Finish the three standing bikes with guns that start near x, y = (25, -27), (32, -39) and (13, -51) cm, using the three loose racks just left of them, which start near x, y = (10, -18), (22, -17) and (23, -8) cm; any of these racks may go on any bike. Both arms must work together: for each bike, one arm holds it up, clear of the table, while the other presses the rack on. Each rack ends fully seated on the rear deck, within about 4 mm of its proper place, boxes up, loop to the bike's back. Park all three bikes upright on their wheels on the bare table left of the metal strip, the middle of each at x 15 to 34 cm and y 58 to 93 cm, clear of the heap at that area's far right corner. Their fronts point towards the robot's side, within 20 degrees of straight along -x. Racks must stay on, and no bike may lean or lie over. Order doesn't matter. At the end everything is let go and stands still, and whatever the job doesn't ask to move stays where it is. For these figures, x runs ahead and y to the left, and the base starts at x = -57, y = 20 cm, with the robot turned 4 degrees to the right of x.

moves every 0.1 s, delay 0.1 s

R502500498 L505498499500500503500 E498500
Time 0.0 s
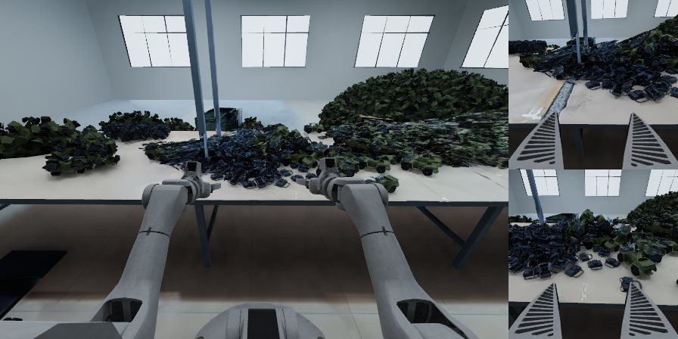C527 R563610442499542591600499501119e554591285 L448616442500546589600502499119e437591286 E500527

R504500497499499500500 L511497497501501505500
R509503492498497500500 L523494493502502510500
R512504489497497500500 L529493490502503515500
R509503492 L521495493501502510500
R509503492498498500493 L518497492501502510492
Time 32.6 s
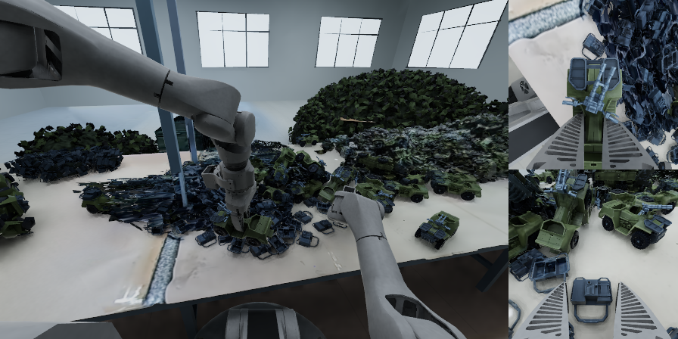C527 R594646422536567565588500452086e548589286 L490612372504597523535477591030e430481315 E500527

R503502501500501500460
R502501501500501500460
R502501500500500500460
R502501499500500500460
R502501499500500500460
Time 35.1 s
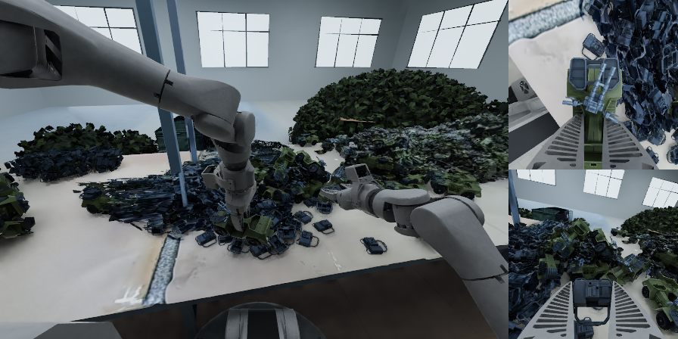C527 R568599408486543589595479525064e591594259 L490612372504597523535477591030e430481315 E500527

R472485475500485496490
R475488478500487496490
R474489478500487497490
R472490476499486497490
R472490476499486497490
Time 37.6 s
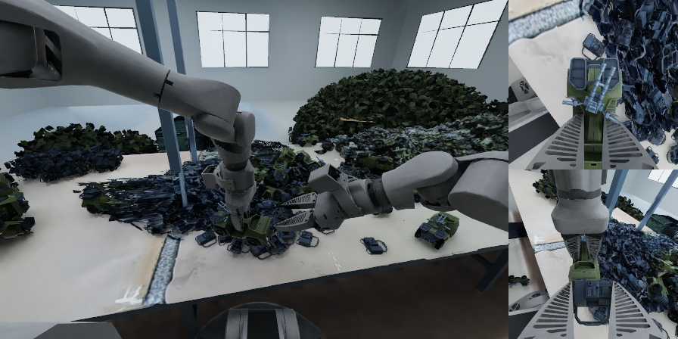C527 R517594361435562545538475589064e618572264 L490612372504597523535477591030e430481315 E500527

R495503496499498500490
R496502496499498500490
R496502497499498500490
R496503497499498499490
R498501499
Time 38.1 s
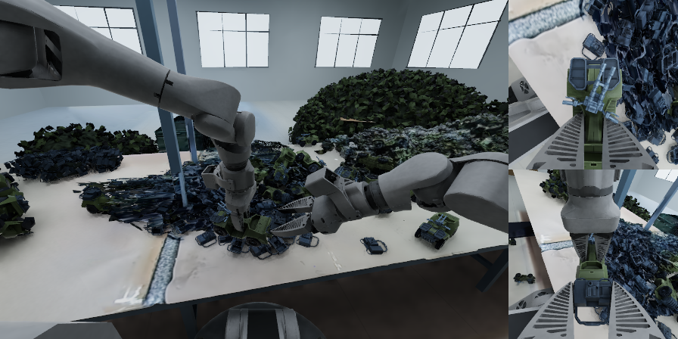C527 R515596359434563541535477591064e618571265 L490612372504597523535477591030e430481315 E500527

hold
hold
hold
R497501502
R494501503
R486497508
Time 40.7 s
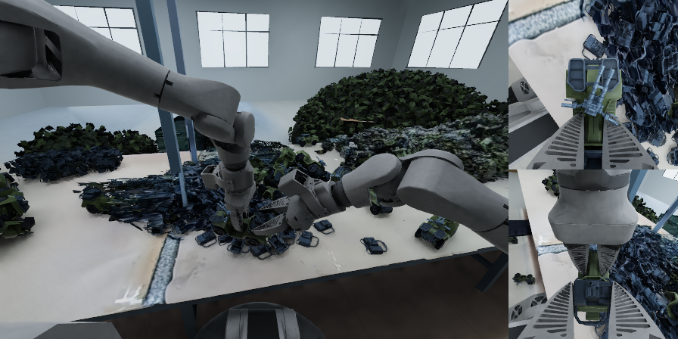C527 R502601365434564539531476592064e612572278 L490612372504597523535477591030e430481315 E500527

R500502500 L502499500
R500502499 L502499499
R500502499 L502499499
R500502499500500500523 L502500499
R500502499500500500523 L502500499
R500503499500500500522 L502500499
R500501500500500500505
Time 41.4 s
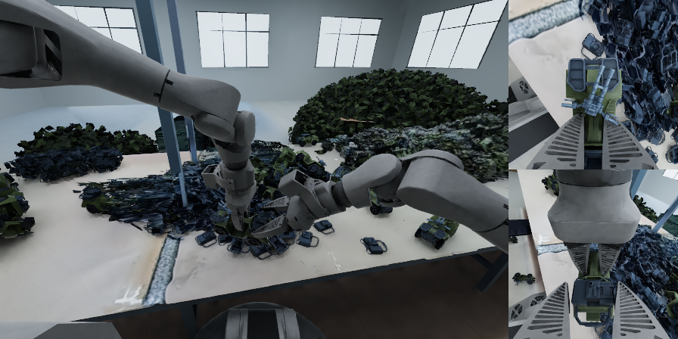C527 R502601365434564539531476592084e613572277 L491611372504597523535477591030e430481315 E500527

R500500500
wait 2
R501499499
R502498499
R510489495 L494498500500497500490
R517481490 L489497500499495500490
R523481495500502501500 L477493500498491500490
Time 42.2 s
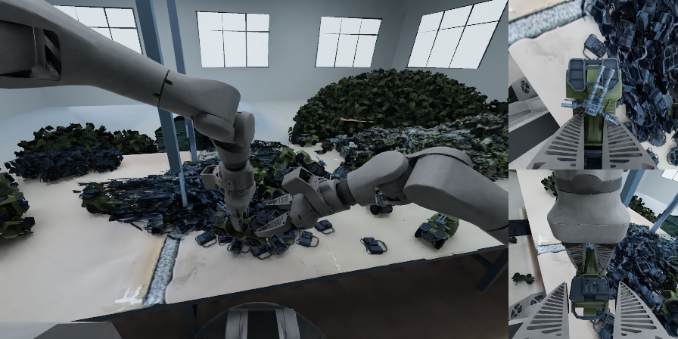C527 R506597364434564540532476592085e615570276 L489612371503597522532478592030e428481315 E500527

R526482502500504502500 L468489500498488500490
R521488503500504502500 L471490501498489500490
R520491508500505502500 L470492500498489500490
R523490515501507502500 L465492499498487500490
R525489519501509502500 L461492499498486500490
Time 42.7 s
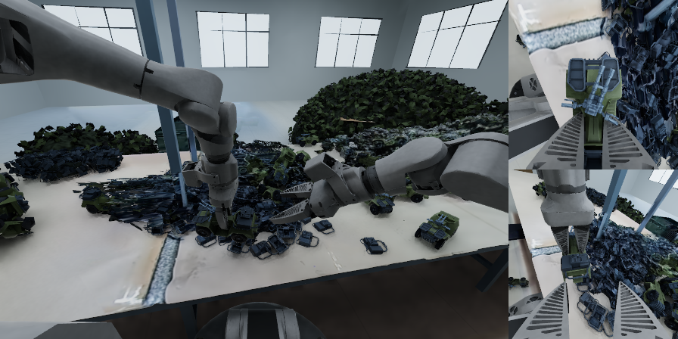C527 R518588369436560548541474588085e620566270 L474608370499598519513482597030e421480311 E500527

R526491516501509503500 L461493498498487499490
R528493515501509503500 L461494498497488499490
R527497513501509503500 L462493498497487499490e485494487
R517499508500506502500 L475494501499491500490
R518501506500507502500 L475493503500492500490
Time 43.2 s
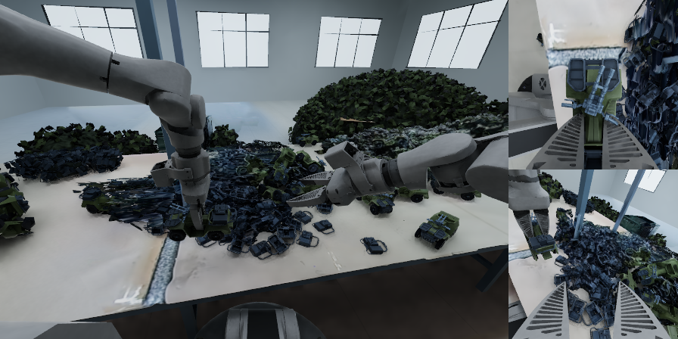C527 R531583377441556559554473580085e620568264 L457606369497599514494486599030e413479306 E500527

R527497510502510503500 L468495500499490500490
R530501509501510503500 L461495498499487499490
R519505504500506502500 L475496500499491499490
R522504505501507501500 L475497499499492499490e493495491
R529502507502510502500 L468498498499490500490e492495489
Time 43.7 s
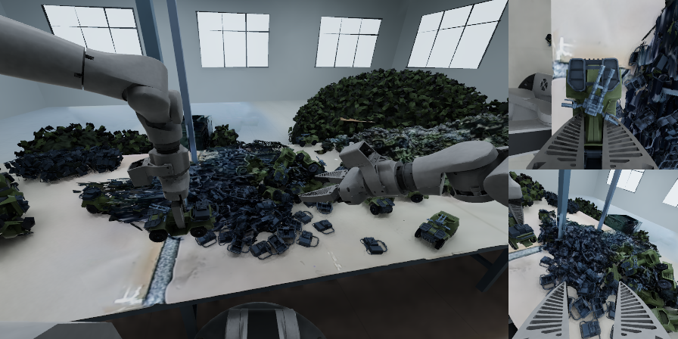C527 R543581382449551569566473570085e619572258 L443606367495599510478489597030e407478301 E500527

R532504507502512502500 L464494501500488499490
R521506503501508502500 L475496501500492499490
R521506501501507502500 L474498499499492500490
R527505503502509502500 L468498499499490500490e494497492
R531507504502511502500 L462498498499488500490
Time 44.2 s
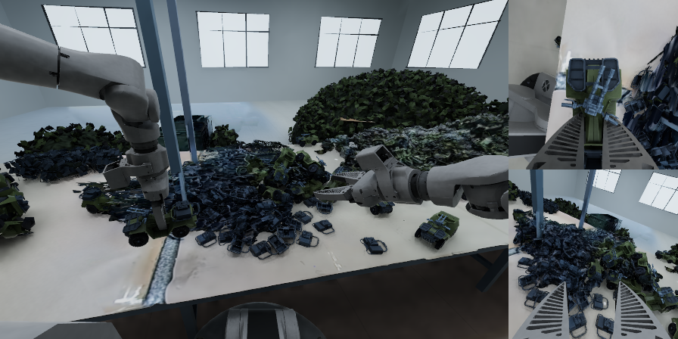C527 R557583385459547578577472557085e616577250 L427606365493600506462492592030e403478297 E500527

R520505502501508501500 L477495502501492499490
R520506501501508501500 L476497500500492499490
R528507501502510501500 L467500498499489499490
R533510500502511502500 L461500498499487499490e495498493
R520506500502507502500 L474499499500492500490e500495495
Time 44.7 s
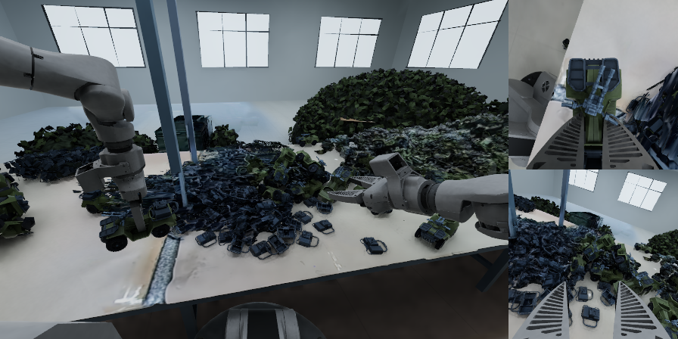C527 R570585386472544586586472542085e611582242 L412606363494600503446494584030e400479294 E500527

R520507500502507502500 L477496503501493500490
R527507500502510501500 L471499500500490499490
R531510499502512502500 L463501497500487499490
R520507499501508501500 L475500499500491500490
R520508498502508501505 L475501498500491500490e500499498
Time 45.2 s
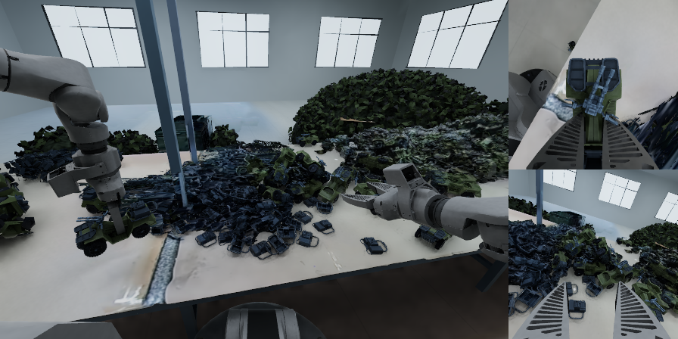C527 R581589386484540590592473528085e605586235 L399606363494600502434494575030e398479292 E500527

R527510499502510501505 L468503496500489499490e499500498
R530514497502511502500 L462501499501487499490
R519509498501507502500 L479499501501492499490
R519511498501508502500 L479502497500491499490
R527513498502511502500 L471504494499488499490
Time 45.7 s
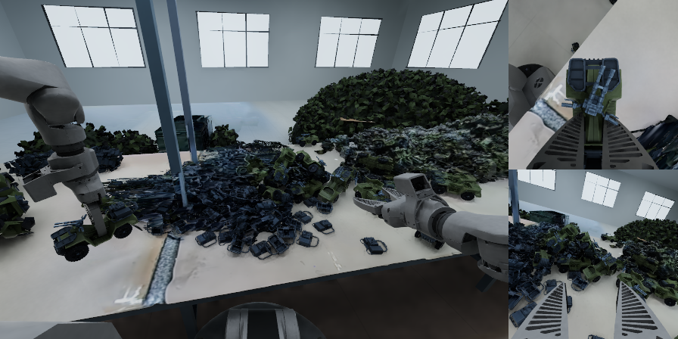C527 R593593386498537593596474513088e598589229 L385607362494600501422495563030e397481291 E500527

R530515497502512502500 L466506493499486499490
R531516496502513502500 L466507492499486499490
R533517496502514502500 L465509491500484499490
R527515496502511502500 L470508492500487499490
R528516496502512503500 L471508493500486499490
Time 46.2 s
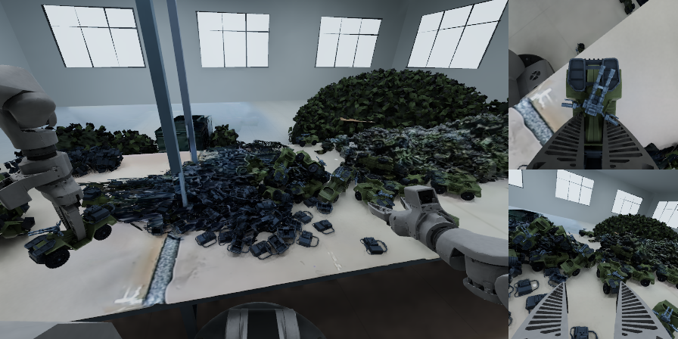C527 R608600384517533593597477491088e589593225 L369610358495600500409496542030e395485292 E500527

R532518495502514503500 L470509493500484499490
R525514497501511502500 L475508493500487499490
R525513498501512502500 L476509492500487499490
R530515497502515503500 L475510493501484499490
R523512498502511503500 L479509492500487500490
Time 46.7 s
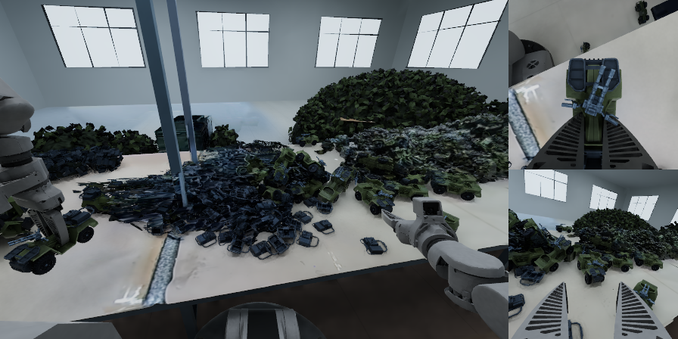C527 R620607382534532588594481471088e581596226 L358613357497600500402497522030e394489294 E500527

R523513498502512503500 L480510491500487499490
R529516497502515503500 L479511492501483499490
R519512499501510503500 L483509493501488500490
R518511499501511504500e477506518 L487513491500489500490
R525515498502515505500e471506525 L488516494502486499490e502512508
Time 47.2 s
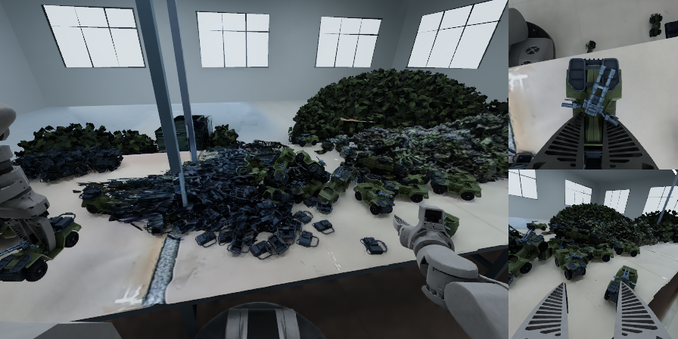C527 R633614380552532579585486450088e570599233 L349618354499600502400499497030e394496297 E500527

R526519499501518506500 L488526491501488499490
R524517501501518506500 L490529498501494501490
R512508503501510504500 L496521499
R508506503501508504500 L497520497
R511507501500509504500 L498520500
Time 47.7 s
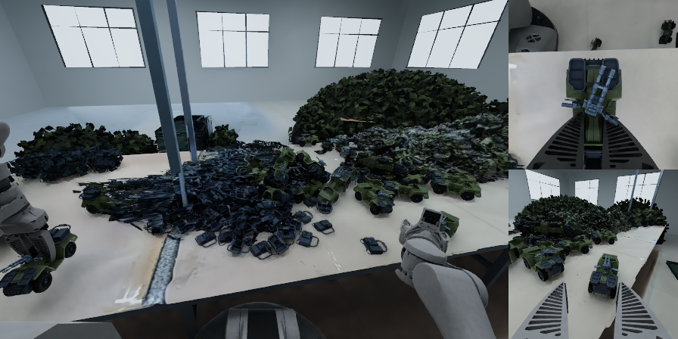C527 R643622380566536565572493431088e559601245 L346629352499600502401499485029e394502300 E500527

R511506502500510504500 L498522499
R509504502500507503500 L498516500
R507505502500506503500 L498513500
R507505501500507503500 L499511501
R505504502500506503500 L499510501
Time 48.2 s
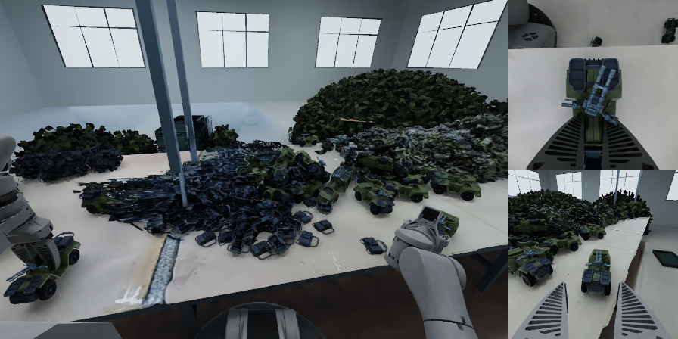C527 R647625380572540556562497422088e554600254 L346637352499600502401499485029e395507302 E500527

R505502502500505503500 L499508501
R505502502500505502500e488495517 L499507501
R503503502500504502500e487495516 L499506501
R501504503500504503500 L499506501
R503504502499505503500 L498506501e504506506
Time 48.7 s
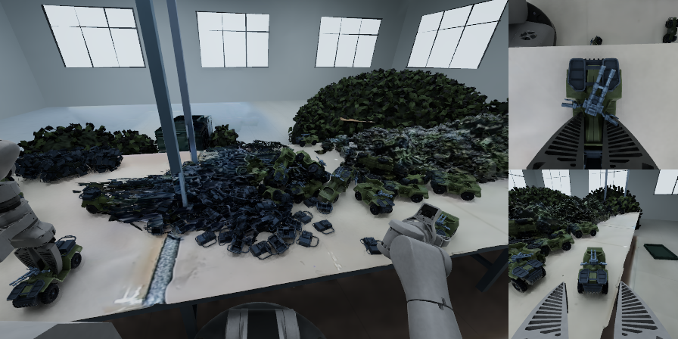C527 R649626381575543550556500417088e550599261 L346640352499600502401499485029e395509304 E500527

R502502501499503502500 L498504501e504505505
R501501501 L499500504
L500499503
L499499502
L499499502
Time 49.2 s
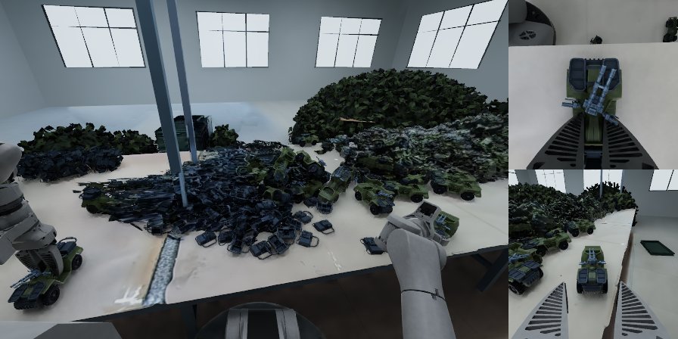C527 R650626381576544548554500416088e549597265 L346641352499600502401499485029e396510305 E500527

L499499501
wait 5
R503503502499500502500 L500500500500500500531
R506505505498500503500 L500500500500500500531
R511510512497500506500 L500500500500500500529
R517515515496501508500 L500499500500500500506
R517513517497501507500 L500489500
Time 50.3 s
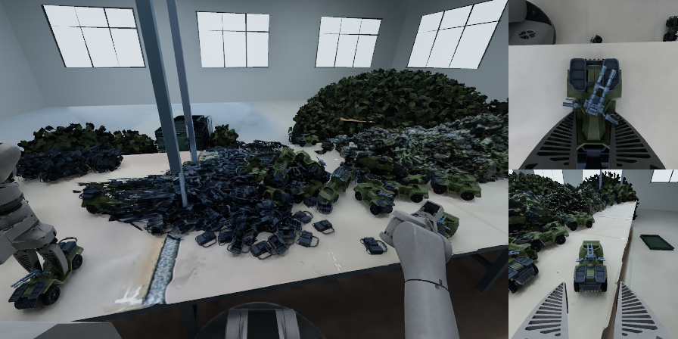C527 R655632383573552544553499415088e552596272 L346641352499600503401499485059e396509304 E500527

R515510517498500505500 L500479499
R512507512 L501468501
R509504509e502495511 L502462502
R507504507e500496508 L503462503
R504502505 L509467511503502499500
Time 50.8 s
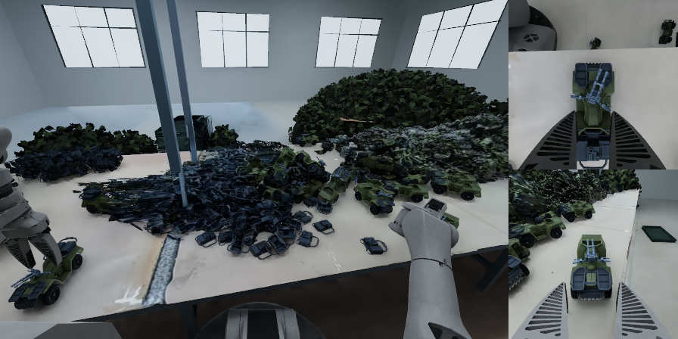C527 R660636388570557543553499415088e556593281 L346627352499600502401499486059e395501300 E500527

R504500503 L515470518504504500500
R505499502 L512478515503503500500
R504498501501500499460 L516486518505503500500
R503497501501500499460 L522490523506505500500
R502497500500501500460 L526490525506505499500
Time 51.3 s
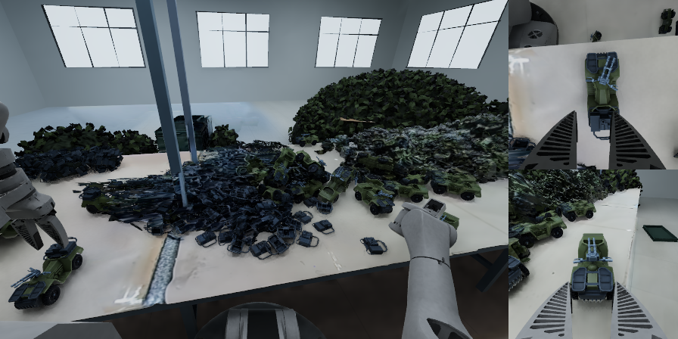C527 R661637389570557544553500415073e556592282 L353618360499600510400499492059e393493295 E500527

R502497500500501500460 L527491526507505499500
R502498500501500500460 L529491525507505498500
L529491524507504498500
R501498499 L528491523506503499500
R500495500 L530491522506503498500
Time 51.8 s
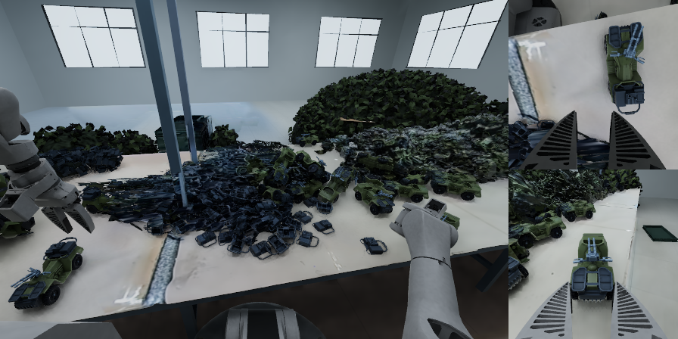C527 R661637389570557544553500415073e557592282 L367614372501598520400501499059e391490290 E500527

R500495500 L530491521506504498500
R499488500 L530491519506503498500
R499479501 L532490519507502498500
R499474502 L531490518506502498500e499493494
R493471502500499499490 L532490517506502497500e501493496
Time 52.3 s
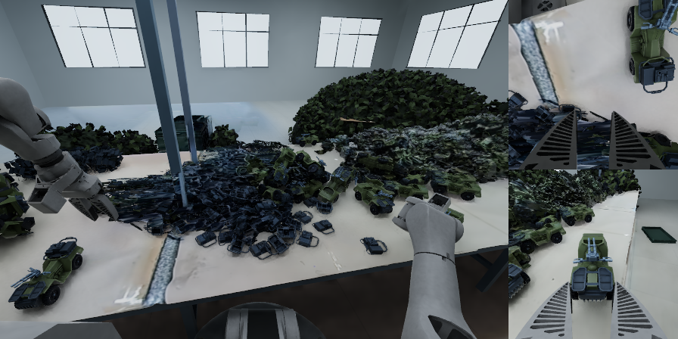C527 R662629389570556543553500415073e556592283 L382611381506595530400505504059e389489286 E500527

R489468502500498498490e491496505 L532487519506503498500
R486467504500497497490 L532488518506502498500
R477473504500494495490 L532489515506501497505
R470479502499492494490 L534489514506501497505
R469486498498492493490 L534489514506501497500
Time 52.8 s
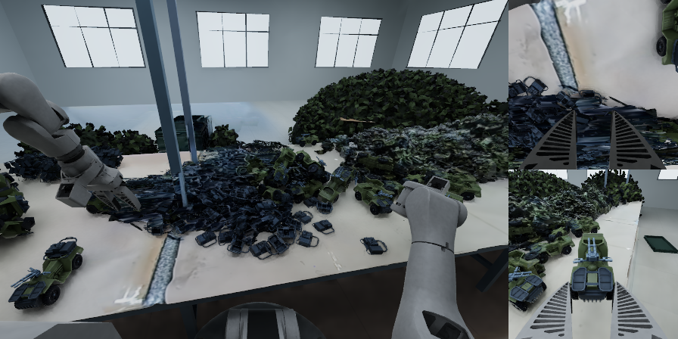C527 R653614390571551549558496419073e553592281 L398606389511591539401508507062e388488284 E500527

R467490496499492493490 L533490513505501497500
R465494495500491493490 L533490511505500497500
R464497494500491493490 L533490511505500497500
R478498495500494495490 L522493507503500497500
R478499495500494496490 L521493507503500497500
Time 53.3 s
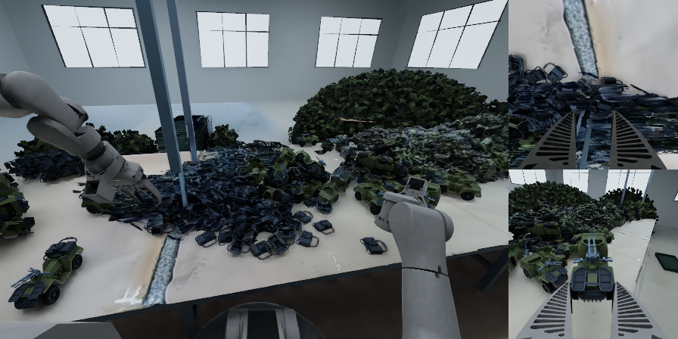C527 R637610389569544558568489428073e551597266 L412601394515588546401513509062e387488283 E500527

R470497496501491495490 L527493508504499497500
R464499495501490494490 L534492508504499496500e502496501
R479501494500494495490 L522495505502500497500e504494502
R478502494500493496490 L521492506503500498500
R469500495501491495490 L529491507504499497500
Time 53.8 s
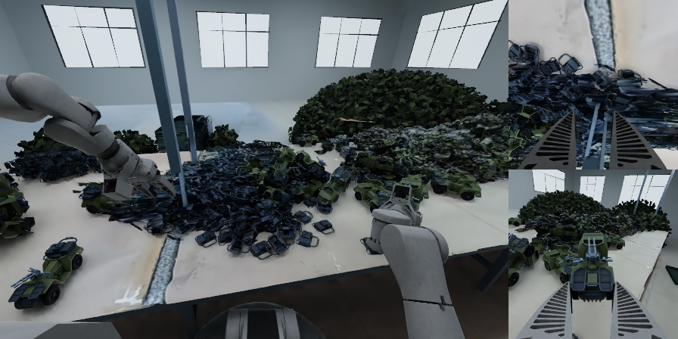C527 R623609388563537568576484437073e552600253 L424598397519584551402517508062e388487283 E500527

R463502493501489495490 L535492506504498496500
R478502494501493497490 L523495504502499497500
R478503493501493497490e502500475 L522497502501499497500
R469502494501491496490e504499470 L529495503502498496500
R462505492501489496490 L535494503503498496500
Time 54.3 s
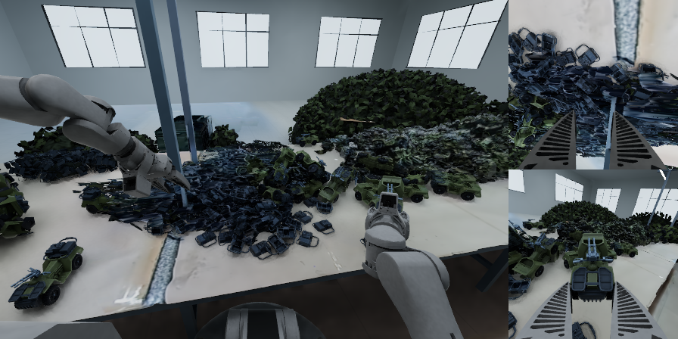C527 R610609386555532577583481448073e555601240 L436595399522581555403522506062e388487284 E500527

R477503494501493497490 L523498502502499498500
R477504494501493497490 L523498501501499497500e506495506
R469503493501490497490 L530497501501497496500e507495508
R463505491501488496490 L535494502502497496500
R477503493501493497490 L523497500501498497500
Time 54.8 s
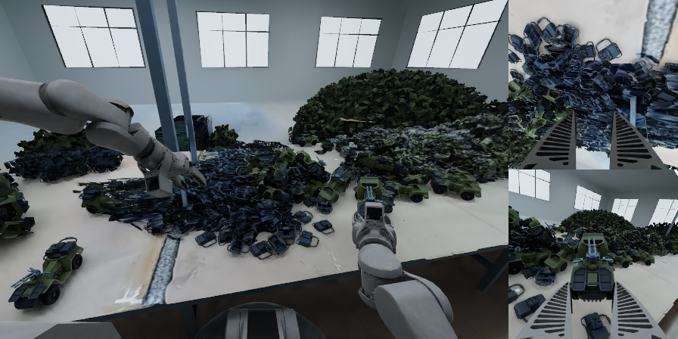C527 R593611383543527586590476463073e560599227 L452592401525576560404529502062e390486287 E500527

R476504494501493498490 L523500498500498497500
R468503493501490497490 L530499498500497496500
R462505491501488497490 L536499497500497495500
R476503493501493498490 L523501497500498497500
R476503493501493498490 L523502496499497498500
